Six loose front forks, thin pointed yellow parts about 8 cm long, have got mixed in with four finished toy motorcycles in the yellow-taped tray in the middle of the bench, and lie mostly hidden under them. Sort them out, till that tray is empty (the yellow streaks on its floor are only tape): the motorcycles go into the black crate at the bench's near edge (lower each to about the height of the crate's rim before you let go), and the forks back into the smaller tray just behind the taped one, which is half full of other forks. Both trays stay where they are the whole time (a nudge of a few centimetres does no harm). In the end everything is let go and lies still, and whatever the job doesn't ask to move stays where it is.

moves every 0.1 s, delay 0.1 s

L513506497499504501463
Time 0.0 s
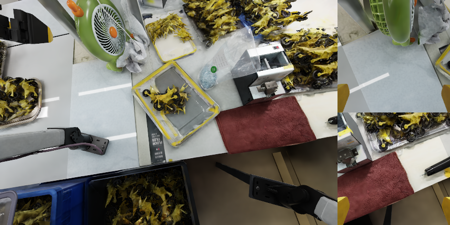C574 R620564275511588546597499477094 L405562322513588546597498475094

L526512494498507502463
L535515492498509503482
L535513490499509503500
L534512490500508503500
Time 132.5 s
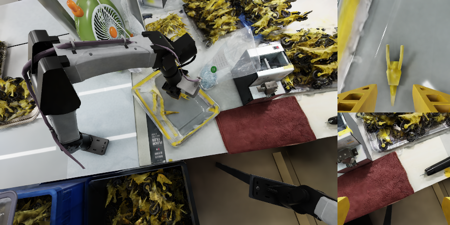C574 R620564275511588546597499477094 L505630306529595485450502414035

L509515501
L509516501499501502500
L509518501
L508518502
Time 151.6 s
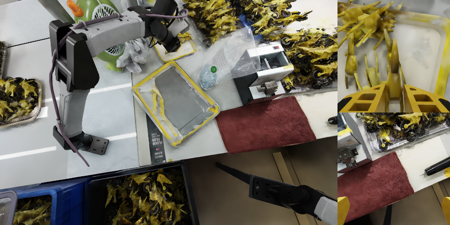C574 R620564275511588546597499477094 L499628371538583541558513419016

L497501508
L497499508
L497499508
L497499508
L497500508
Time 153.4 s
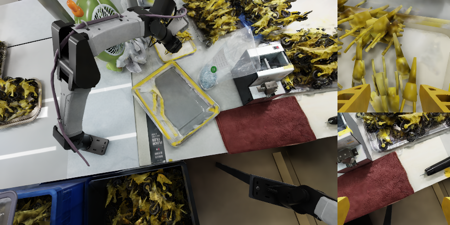C574 R620564275511588546597499477093 L498628374539582543558514420049

L496495494
L493488491
L490474487
L488457485
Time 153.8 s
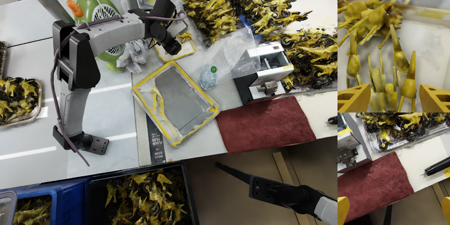C574 R620564275511588546597499477093 L496631371537584540558513419049

L488441484503500498500
L488435484504500497500
L487439483503500497500
L485447481
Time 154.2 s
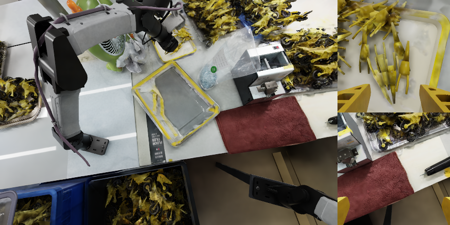C574 R620564275511588546597499477093 L493616367538583541558514420049

L489464486
L493476492
L495486494
L495489494
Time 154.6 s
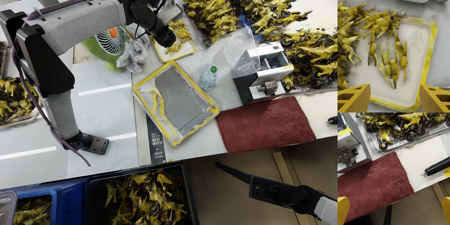C574 R620564275511588546597499477093 L491610365538582542558514420049

L496489495
L496488495
L497487497
L498488498
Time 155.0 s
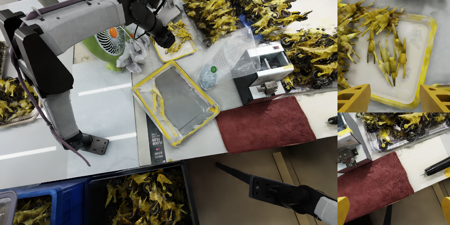C574 R620564275511588546597499477093 L491609364538583541558513420049

L499493499
hold
L499503500
L500503500
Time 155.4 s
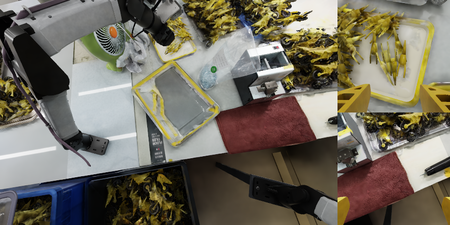C574 R620564275511588546597499477093 L490606364539582542558514420049

L500502500
L500502500
L500502501
L500502501
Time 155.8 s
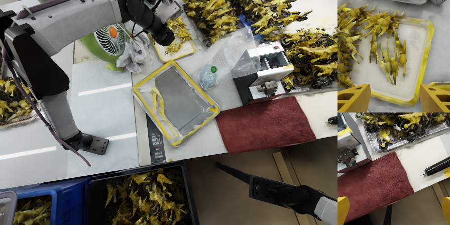C574 R620564275511588546597499477093 L490606363539582542558514420049

L500502501
L500502501
L500502501
L500502501
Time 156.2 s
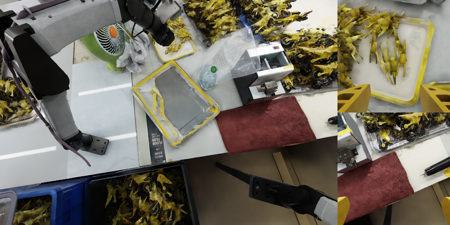C574 R620564275511588546597499477093 L490606363539582542558514420049

L500502501
L500502500
L500502500
hold
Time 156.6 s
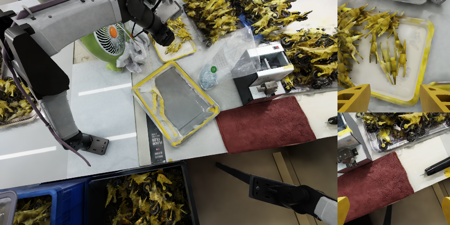C574 R620564275511588546597499477093 L490606363539582542558514420049

done
